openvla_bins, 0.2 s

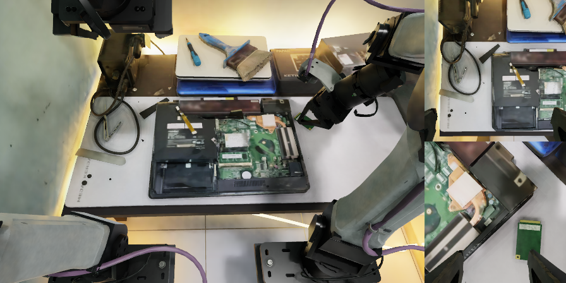R 214 -63 621, -43 28 86, 64 -57 51, 52. L -120 -157 398, -3 9 100, 100 -2 3, 90. Camera 563, 1 -54 -84

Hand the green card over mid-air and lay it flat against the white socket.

132 130 131 128 129 132 148 128 128 128 128 128 128 255
